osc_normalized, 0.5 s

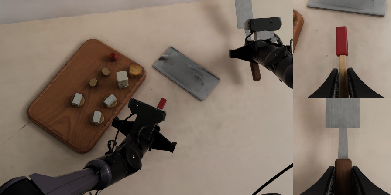R 518 -361 51, 66 -4 -75, -6 -100 0, 20. L 327 -44 56, 61 -38 -69, -54 -84 -1, 10. Camera 7 17 949, 40 -6 -91, -14 -99 0

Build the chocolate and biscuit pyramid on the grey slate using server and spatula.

[-0.220, 0.286, 0.157, 0.155, 0.079, 0.031, 1.00, 0.105, 0.110, 0.322, -0.086, -0.025, -0.130, 1.00]
